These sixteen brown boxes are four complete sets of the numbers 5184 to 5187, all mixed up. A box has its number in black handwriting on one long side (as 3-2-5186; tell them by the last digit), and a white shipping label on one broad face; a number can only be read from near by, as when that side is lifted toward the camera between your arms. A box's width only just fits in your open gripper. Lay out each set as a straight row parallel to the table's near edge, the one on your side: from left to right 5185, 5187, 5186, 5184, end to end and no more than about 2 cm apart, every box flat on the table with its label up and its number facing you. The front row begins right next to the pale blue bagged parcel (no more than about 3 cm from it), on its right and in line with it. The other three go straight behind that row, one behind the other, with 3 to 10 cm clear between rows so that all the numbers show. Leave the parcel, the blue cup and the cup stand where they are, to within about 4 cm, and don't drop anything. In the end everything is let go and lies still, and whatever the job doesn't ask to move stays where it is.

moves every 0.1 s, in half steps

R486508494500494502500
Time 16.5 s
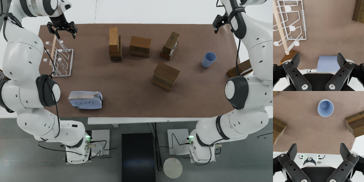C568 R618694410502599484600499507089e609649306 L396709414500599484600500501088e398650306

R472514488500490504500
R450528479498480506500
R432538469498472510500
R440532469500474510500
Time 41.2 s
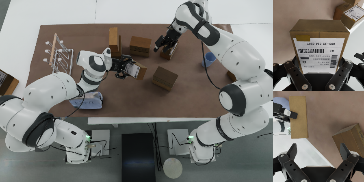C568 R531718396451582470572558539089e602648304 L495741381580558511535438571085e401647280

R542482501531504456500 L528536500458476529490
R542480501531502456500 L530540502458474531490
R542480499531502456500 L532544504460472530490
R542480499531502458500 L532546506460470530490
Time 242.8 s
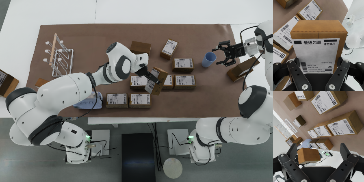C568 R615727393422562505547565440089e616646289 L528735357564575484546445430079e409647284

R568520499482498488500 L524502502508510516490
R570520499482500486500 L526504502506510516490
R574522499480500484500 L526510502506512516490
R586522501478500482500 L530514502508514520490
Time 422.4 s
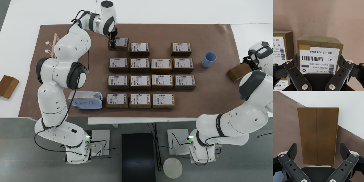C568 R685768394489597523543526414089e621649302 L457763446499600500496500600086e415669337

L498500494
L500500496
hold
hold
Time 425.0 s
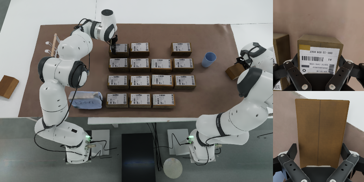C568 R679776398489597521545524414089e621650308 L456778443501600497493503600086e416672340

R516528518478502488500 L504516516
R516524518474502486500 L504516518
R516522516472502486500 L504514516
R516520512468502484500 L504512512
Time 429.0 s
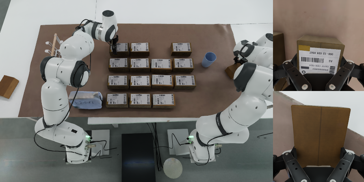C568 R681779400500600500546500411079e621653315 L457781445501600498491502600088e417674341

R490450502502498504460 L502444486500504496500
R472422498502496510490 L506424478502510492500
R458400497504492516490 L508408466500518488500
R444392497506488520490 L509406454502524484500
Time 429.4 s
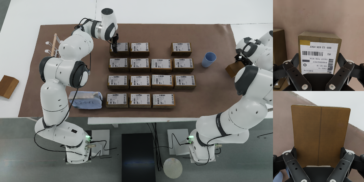C568 R678770399497600500547502412079e620651310 L459776446505600499494501600088e416672340

R436394499508486522490 L509412442502528480500
R432402501508484524490 L505424434502530480500
R426410503510486528490 L503434430502532480500
R422416507512484530490 L505440430506532478500
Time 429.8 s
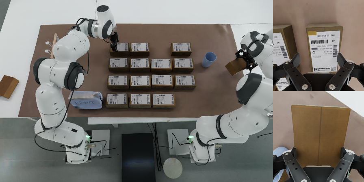C568 R670757396489599502551507415079e618648300 L463767442514599499506500600088e414667335

R422416509512484530490 L507442432508532478500
R438432511512488526490 L501452440508526484500
R436430513512488526490 L501452438508526484500
R432426513512488526490 L505450438510528482500
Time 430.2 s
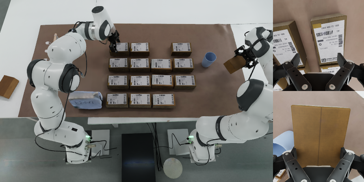C568 R661748395480598505554515417079e616647294 L465763437524597499517497598088e411663330

R426418513514486528490 L507446434510530480500
R438428515512488524490 L501452442510524484500
R436424513514486526490 L499452440512524486500
R432420513514486528490 L501450438514526484500
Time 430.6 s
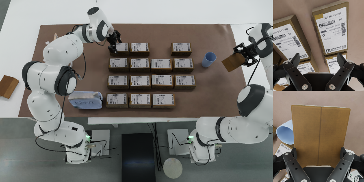C568 R653739394471596507557523421079e615646288 L468758433533594499527491596088e409659326

R424412513516484530490 L505448434514530482500
R438424515514488526490 L501456440512524486500
R436420513516488526490 L499454438514524486500
R432418513516486526490 L501454438516526484500
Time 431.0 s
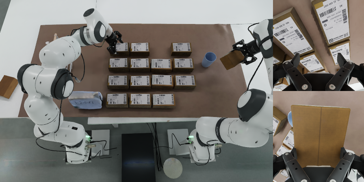C568 R645730393463592509558531424079e614646284 L471754428542591499536484592088e408656321

R426410511518486528490 L505452434518528482500
R438422513516488524490 L499458440516522488500
R436420511516488526490 L499458438518522488500
R432416511518486528490 L501456436520524486500
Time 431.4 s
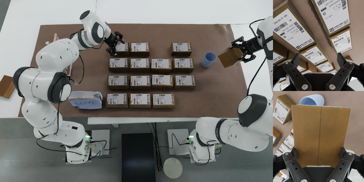C568 R637722393455589511558539428079e613646279 L474750424550587500543476587088e407654316

R424408511520484530490 L505452432522526484500
R438422513518488526490 L497460440518520488500
R432426509518488526490 L499458436520520488500
R422428507520486528490 L501456434522522486500
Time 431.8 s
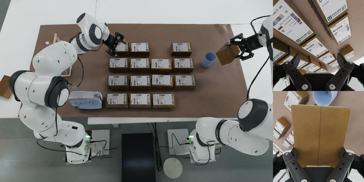C568 R629713392447584514557547433079e613646276 L476745419558582500548466581088e406652310

R412428507520486530490 L505456430524526484500
R400436503522486532490 L505454426526526484500
R394444499522486532490 L505452424526526482500
R388454493524486532490 L505452422526526482500
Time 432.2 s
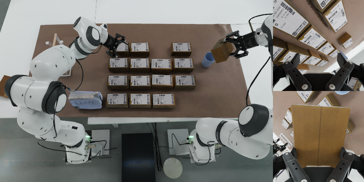C568 R617707392438577516555557440079e612647271 L480740414567575502552452571088e406650305

R386462491524486532490 L505452420526526482500
R386470493526488530490 L505454420526524484500
R386474495526490530490 L505454420526524484500
R412478501524494524490 L499462430522518488500
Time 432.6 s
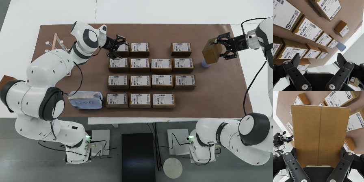C568 R602705389429568516552567447079e612648265 L483734408574567503553440560088e405648298

R412478501524496524490 L501462430522518488500
R410476503524496526490 L503462428524520486500
R398474503526496528490 L507458424528522484500
R418474505522496524490 L503464432524518488500
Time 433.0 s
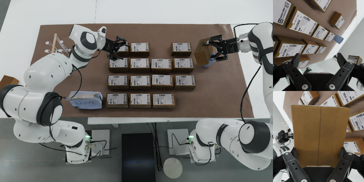C568 R590705388423561518548574453079e612649261 L485730404579561503551430550088e404647294

R416476503524496524490 L503464430524516486500
R412476503524496526490 L505460428526516484500
R400476501526496530490 L507458424528518482500
R420478503522498526490 L501466430524516488500
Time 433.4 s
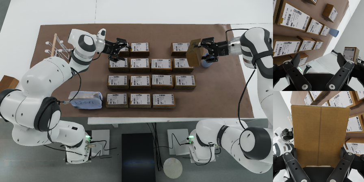C568 R577706387418554519543581460079e612650257 L488726399585553503548422540088e404647289

R418480501524500524490 L501464430526514488500
R416480501524500526490 L503460428528514486500
R404482501526500528490 L507458424530516482500
R424480501522500524490 L501466430526514486500
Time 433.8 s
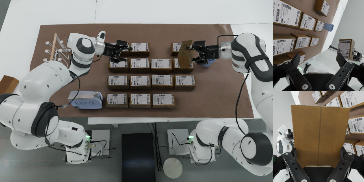C568 R565708385413545521537587467079e613651255 L491722394589546504543415529088e403647284

R424484501522500524490 L501466432526512486500
R420482501524500526490 L503464432528512486500
R410486501526500528490 L507462428530512484500
R426484503522502524490 L503468434526510488500
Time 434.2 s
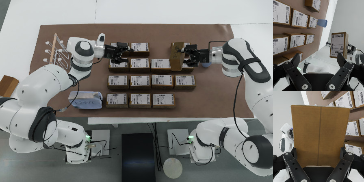C568 R553711383409536522531592474079e615652254 L493718390592539504537409519088e402647281

R426486503522502524490 L505470436524508490500
R422484505522502526490 L507472440524508490500
R412486505524502528490 L513472440524508488500
R428488509520502522490 L507478446520508492500
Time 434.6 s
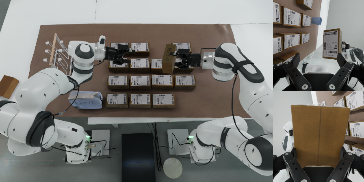C568 R542712381406526523523596482079e617652255 L496714386594533505532406511088e401647278

R426492511518502522490 L511482450518506494500
R420494517520504524490 L515482454516506494500
R410498519520504526490 L519484456516506496500
R424500523516504520490 L515488458514504498500
